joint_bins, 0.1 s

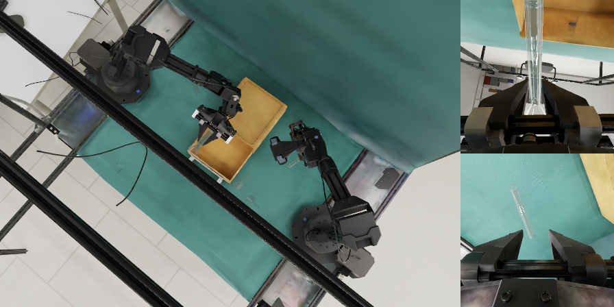R joints -36 -6 34 -1 57 -95, 186 -222 122, 6 5 -100, 51 86 7, 36. L joints 17 24 -2 -44 92 -69, -17 50 167, -75 7 -65, 3 -99 -14, 16. Camera -223 -231 1509, 17 13 -98, 63 -78 0

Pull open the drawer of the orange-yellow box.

120 133 128 129 125 113 138 128 130 129 128 126 129 0
